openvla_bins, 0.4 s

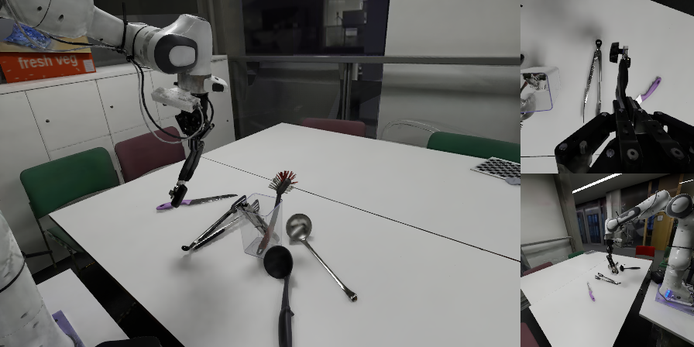R -194 -81 935, -10 87 48, -86 -32 40, 10. Camera 639, -6 -90 -42

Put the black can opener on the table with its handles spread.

105 155 138 129 113 148 1
